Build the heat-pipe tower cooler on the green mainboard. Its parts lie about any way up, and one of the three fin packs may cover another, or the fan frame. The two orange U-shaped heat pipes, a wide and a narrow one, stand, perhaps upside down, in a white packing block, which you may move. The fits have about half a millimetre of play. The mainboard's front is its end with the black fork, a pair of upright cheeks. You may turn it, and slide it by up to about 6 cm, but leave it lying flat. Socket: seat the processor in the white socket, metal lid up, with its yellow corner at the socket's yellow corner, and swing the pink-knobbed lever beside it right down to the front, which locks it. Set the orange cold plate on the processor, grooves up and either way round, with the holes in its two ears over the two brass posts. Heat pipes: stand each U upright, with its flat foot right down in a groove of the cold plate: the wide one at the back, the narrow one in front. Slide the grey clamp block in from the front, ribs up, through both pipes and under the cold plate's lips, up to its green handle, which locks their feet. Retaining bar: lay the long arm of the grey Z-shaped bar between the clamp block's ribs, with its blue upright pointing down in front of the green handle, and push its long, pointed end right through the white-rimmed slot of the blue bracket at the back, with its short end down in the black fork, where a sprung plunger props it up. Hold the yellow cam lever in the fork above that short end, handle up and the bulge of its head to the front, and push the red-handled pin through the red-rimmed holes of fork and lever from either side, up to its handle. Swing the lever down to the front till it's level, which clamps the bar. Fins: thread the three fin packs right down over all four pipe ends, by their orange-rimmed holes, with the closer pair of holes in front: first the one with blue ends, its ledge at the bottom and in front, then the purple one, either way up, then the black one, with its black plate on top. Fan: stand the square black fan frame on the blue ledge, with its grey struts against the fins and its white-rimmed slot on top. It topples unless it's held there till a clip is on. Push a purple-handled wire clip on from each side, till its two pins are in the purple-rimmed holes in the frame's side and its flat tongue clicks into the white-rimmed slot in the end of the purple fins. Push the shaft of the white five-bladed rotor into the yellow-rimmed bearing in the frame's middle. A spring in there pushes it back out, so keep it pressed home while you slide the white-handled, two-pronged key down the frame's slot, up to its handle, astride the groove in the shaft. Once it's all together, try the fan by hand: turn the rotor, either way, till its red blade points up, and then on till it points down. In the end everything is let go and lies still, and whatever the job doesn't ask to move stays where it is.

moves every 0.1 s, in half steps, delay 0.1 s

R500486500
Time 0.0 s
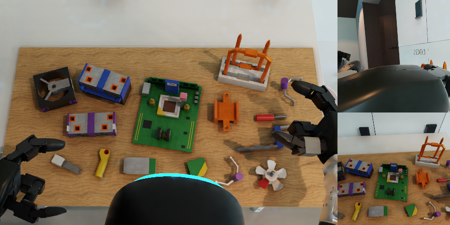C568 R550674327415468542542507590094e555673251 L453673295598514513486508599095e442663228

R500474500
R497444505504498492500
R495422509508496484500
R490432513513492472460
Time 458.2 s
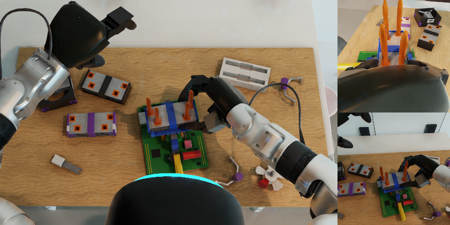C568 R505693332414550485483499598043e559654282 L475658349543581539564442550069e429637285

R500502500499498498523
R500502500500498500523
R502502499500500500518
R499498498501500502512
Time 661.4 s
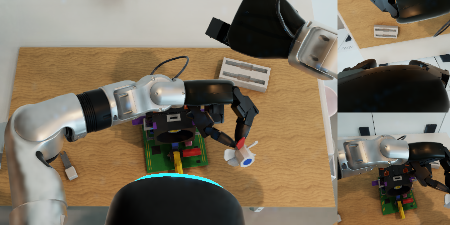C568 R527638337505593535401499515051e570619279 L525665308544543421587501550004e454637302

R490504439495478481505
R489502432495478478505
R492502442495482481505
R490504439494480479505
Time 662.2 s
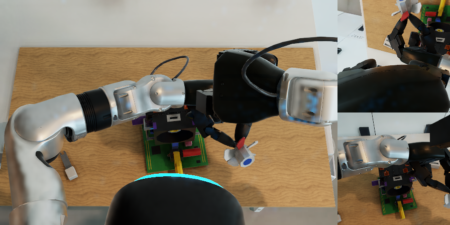C568 R524638316522590537405528489052e572614273 L525665308544543421587501550004e454637302

R493508444493482482500
R493516447492480481500
R496522444491478476500
R495530440492472468500
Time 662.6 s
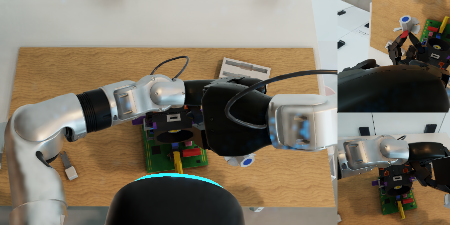C568 R522639304530586541413542475052e572612272 L525665308544543421587501550004e454637302

R496540444491472466500e491506520
R498552456489472468500e488512530
R498556463489472468500
R505556478493478472500
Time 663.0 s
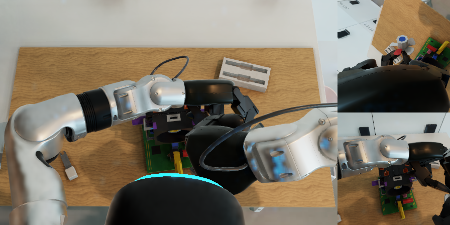C568 R521645297538581545428556460052e570612275 L525665308544543421587501550004e454637302

R513554490493484478500
R514546499493490485500
R513540500494492489500
R509534498494494489500
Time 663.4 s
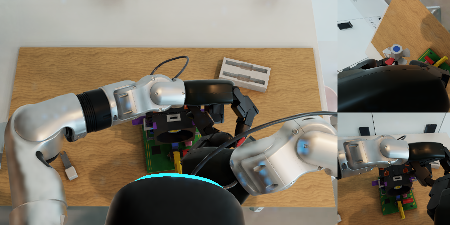C568 R523653295542576549441564451052e569614279 L525665308544543421587501550004e454637302

R507524497494498492500
R508520501495500497500
R512520503494502499500
R512522506494502499500
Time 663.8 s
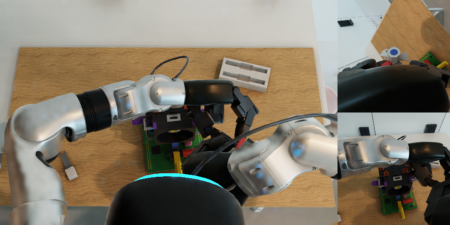C568 R523656295543575550444566450052e569616280 L525665308544543421587501550004e454637302

R511520507494504499500
R509518505494504499500
R507512502494504499500
R506510501494504499500
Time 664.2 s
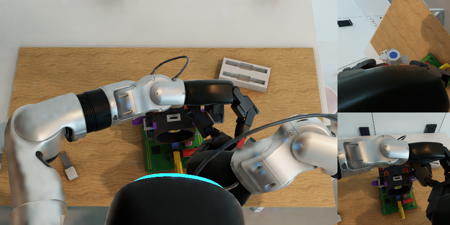C568 R524658297543575550444566450052e569617280 L525665308544543421587501550004e454637302

R504508499494504499500
R504508499494504499500
R505508496494504499500
R505508496494504499500
R503506498
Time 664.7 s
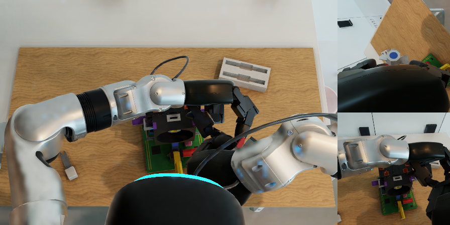C568 R525658297544575549444566450052e569618280 L525665308544543421587501550004e454637302

R503504500
hold
hold
hold
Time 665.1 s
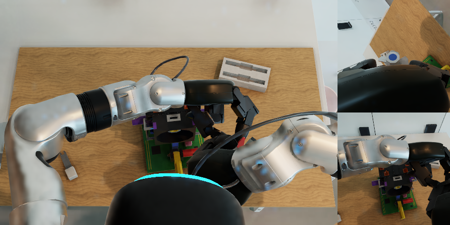C568 R525658297544576548443565450052e569618279 L525665308544543421587501550004e454637302

hold
R504506502
R508512507
R505510506
R503506507
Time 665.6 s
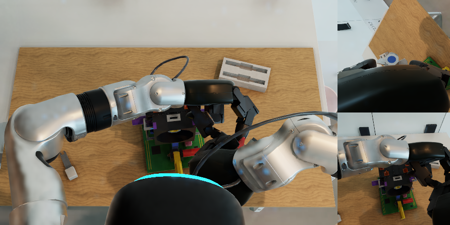C568 R526660297545576547443565450052e570619279 L525665308544543421587501550004e454637302

R503506507
R505508506
R506508508
R506508508
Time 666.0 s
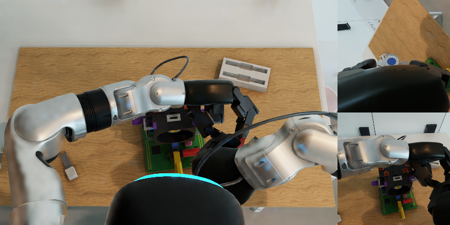C568 R527662298545576547443565449052e570620279 L525665308544543421587501550004e454637302

R505508509
R502504506502498499460
R501500504502498499460
R498498501500498500460
